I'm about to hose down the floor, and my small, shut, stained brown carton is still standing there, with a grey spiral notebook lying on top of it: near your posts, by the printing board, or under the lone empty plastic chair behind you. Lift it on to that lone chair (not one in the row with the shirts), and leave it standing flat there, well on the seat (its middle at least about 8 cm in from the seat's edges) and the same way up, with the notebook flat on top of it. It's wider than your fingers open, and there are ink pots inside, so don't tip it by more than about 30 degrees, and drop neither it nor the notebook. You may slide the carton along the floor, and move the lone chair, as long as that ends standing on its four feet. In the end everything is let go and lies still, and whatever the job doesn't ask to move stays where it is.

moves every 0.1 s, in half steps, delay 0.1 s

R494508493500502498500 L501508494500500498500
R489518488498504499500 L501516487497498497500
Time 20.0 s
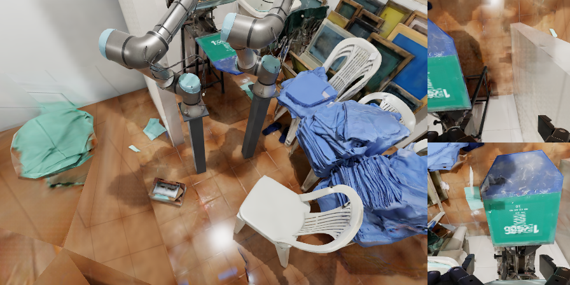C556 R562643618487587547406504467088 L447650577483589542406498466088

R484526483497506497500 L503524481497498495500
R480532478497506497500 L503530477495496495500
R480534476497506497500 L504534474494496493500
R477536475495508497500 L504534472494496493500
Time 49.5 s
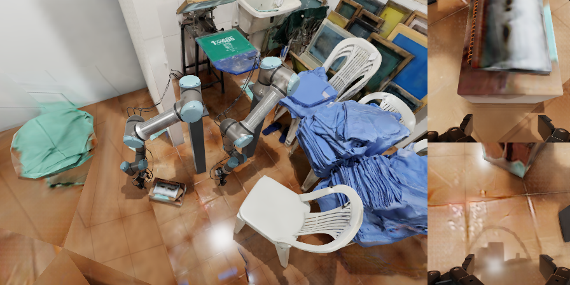C556 R502924435462592491468496595088 L353931429532595494480500402088

L501544494
L501546494
L502548493
L502548493
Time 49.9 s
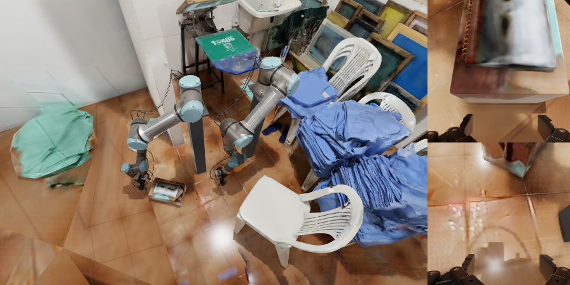C556 R502924435462592491468496595088 L353936429531595494480500402088

L502546493
L508544492
L516540490
L522538490
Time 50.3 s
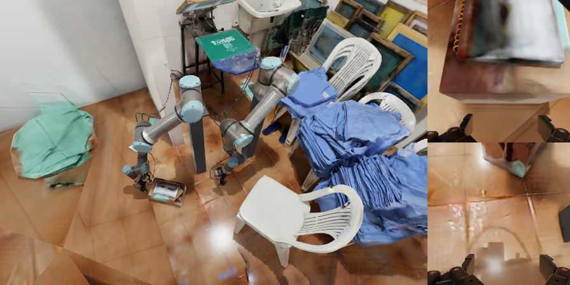C556 R502924435462592491468496595088 L353942428531595494480500402088

L528536489500500502500
L530536489
L525528492
L526520488499498502500
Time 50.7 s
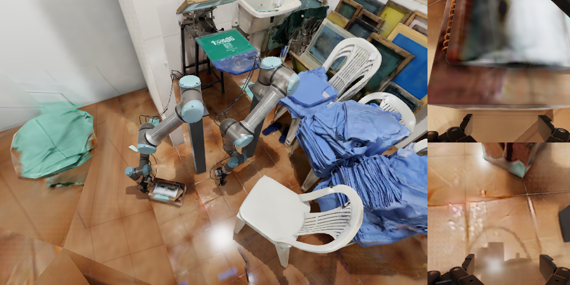C556 R502924435462592491468496595088 L357946427531595494480500402088

L529510485498496500500
L532506480500492500500
L537502476500492500500
L539500476500490500500
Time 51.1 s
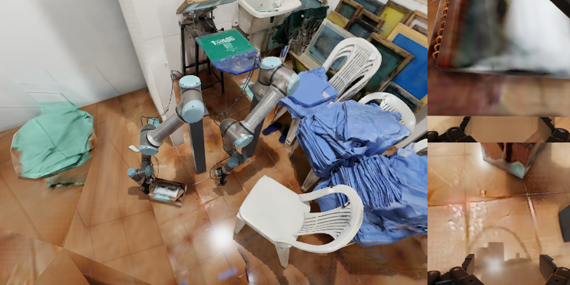C556 R502924435462592491468496595088 L360948425531595494482500402088

L539498474500490500500
L537496474500488500500
L535498475500490500500
L535498475500488500500
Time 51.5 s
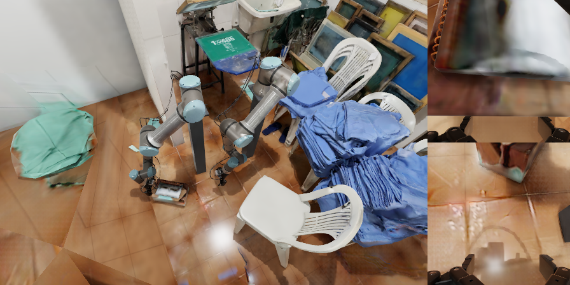C556 R502924435462592491468496595088 L366948422531595496486500401088

L536498477500490500500
L537498476500488500500
L538496478500488500500
L540496478500488498500
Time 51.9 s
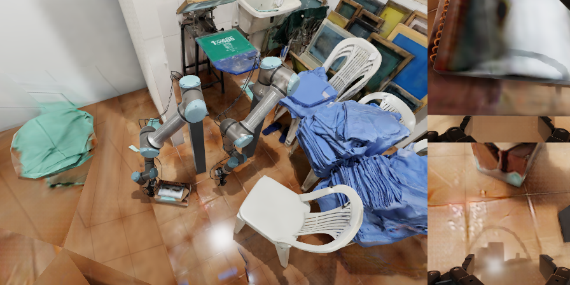C556 R502924435462592491468496595088 L371948419532595497490500401088

L540496478500490498500
L539498476500490498500
L532498480500492500500
L532498480500490500500
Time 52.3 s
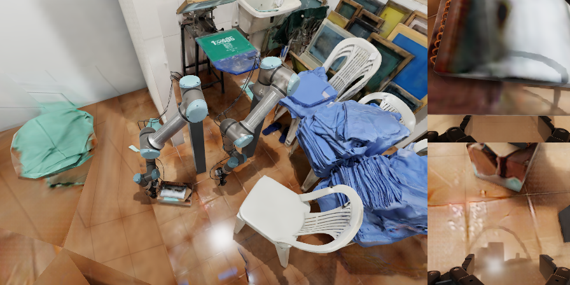C556 R502924435462592491468496595088 L376948417533594499494501400088

L535498481500490500500
L536496481500490498500
L539496482500490498500
L538496480501490498500
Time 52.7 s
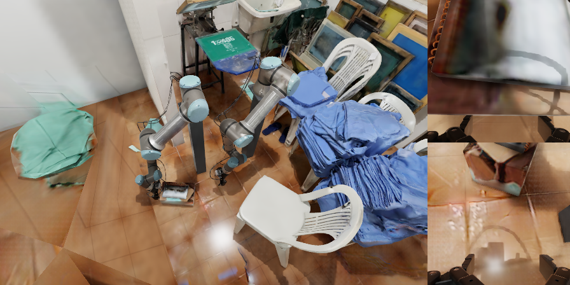C556 R502924435462592491468496595088 L381948415533594500498501400088

L540498480501488498500
L540498480501488498500
L533498484500490498500
L534498486500490498500
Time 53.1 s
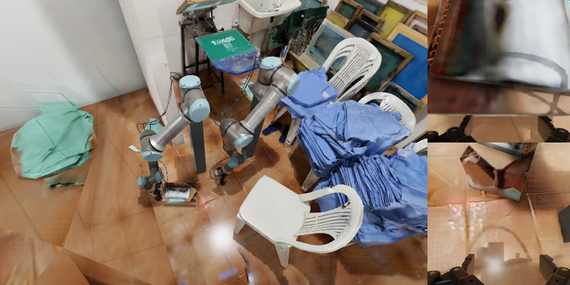C556 R502924435462592491468496595088 L386948413535594502503501400088

L535498485500490500500
L537498485500490500500
L541498484500490498500
L541496484500490498500
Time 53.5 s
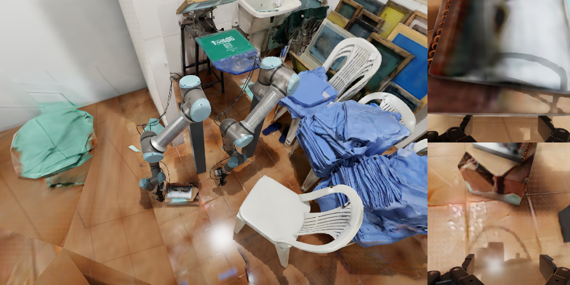C556 R502924435462592491468496595088 L391948411535594503507501400088

L541496484501490498500
L543496483501490498500
L535498485501490498500
L536498487500490498500
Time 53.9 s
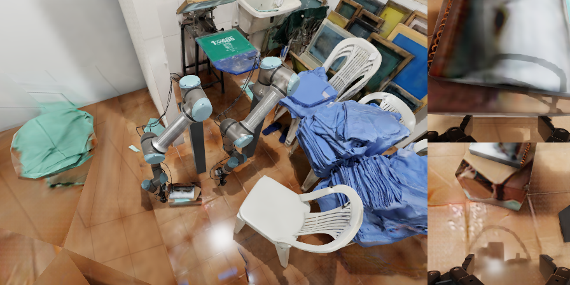C556 R502924435462592491468496595088 L397948409536593505511501401088

L536498487500490500500
L538498489500490500500
L540498488500490500500
L542498488501490498500
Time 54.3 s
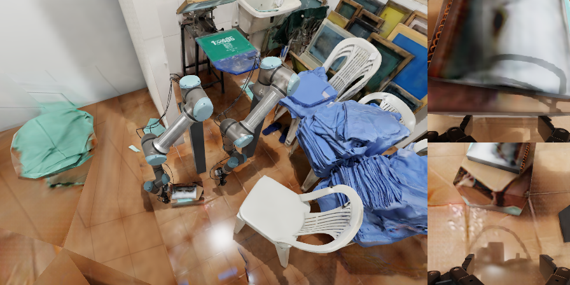C556 R502924435462592491468496595088 L402948408536593507515502401088

L544498487501490498500
L544498487501488498500
L536498489500490498500
L537498491500490498500
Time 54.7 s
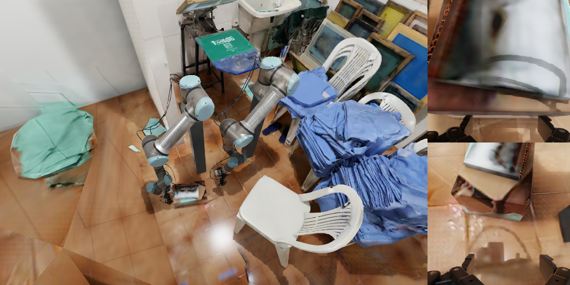C556 R502924435462592491468496595088 L407948407537592509519502402088

L537496491500490500500
L539496492500490500500
L543496491500490500500
L543498491500490500500
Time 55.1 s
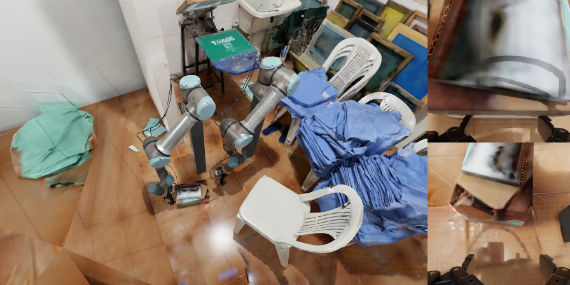C556 R502924435462592491468496595088 L412948406537592511523502403088

L543498491501490498500
L543498491501490498500
L537498493501490498500
L537498493500492500500
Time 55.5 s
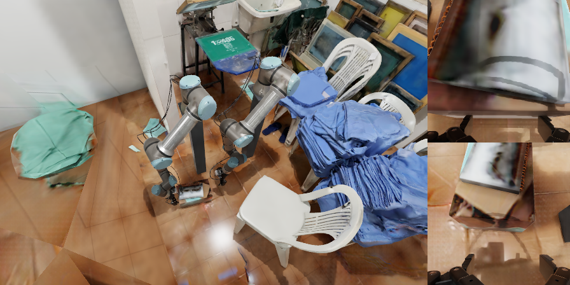C556 R502924435462592491468496595088 L418948405537592513527502404088

L534498494500492500500
L532498494500492500500
L528498495500494500500
L526498496500494500500
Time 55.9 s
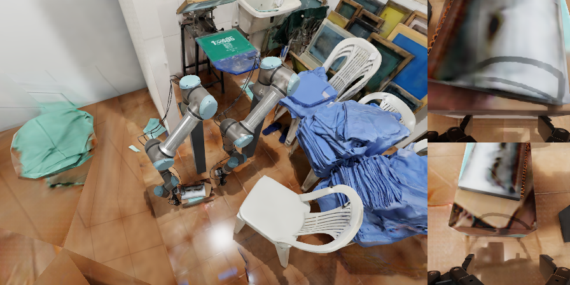C556 R502924435462592491468496595088 L422948405537592514530502405088

L524498496
L522498497500494500500
L518498498
L516498496
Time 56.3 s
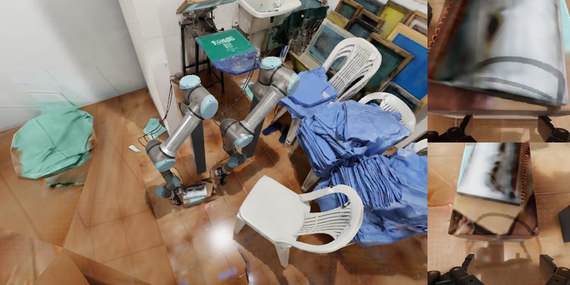C556 R502924435462592491468496595088 L426948405537592515532503405088

L514498497
L514498497500496500500
L512498497
L510498498
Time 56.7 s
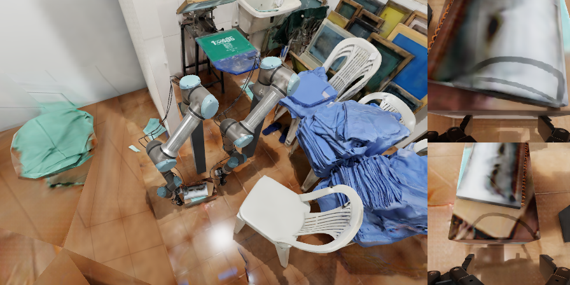C556 R502924435462592491468496595088 L428948405537592516534503406088

L509498496
L507498496
L507498496498498500500
L507498496
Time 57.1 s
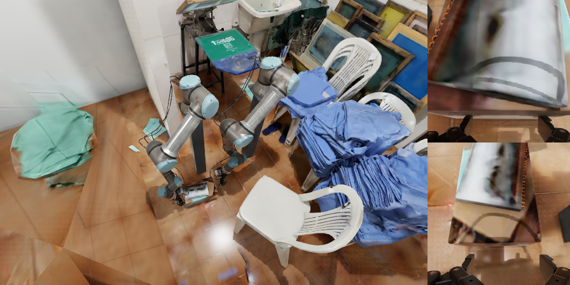C556 R502924435462592491468496595088 L429948405537592516535503406088

L505498497
L505498497500496500500
L505500497
L505500497
